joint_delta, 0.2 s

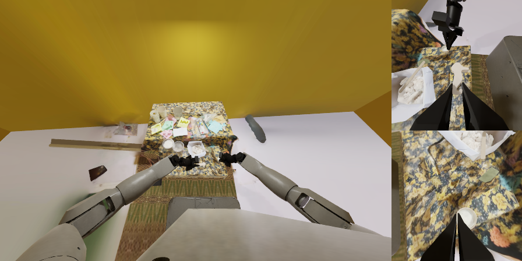R joints -13 -36 51 69 -4 -5 37, 455 -153 28, 16 59 -79, 97 -26 0, 3. L joints 14 41 -60 -85 12 2 37, 397 42 121, 6 -78 -63, -100 -7 0, 19. Torso joints -606. Base. Camera 161 59 969, 54 0 -84, 0 -100 0

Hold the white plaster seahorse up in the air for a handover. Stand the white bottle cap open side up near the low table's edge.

R499500500500501501499497 L500500500501500499500494 B500500500
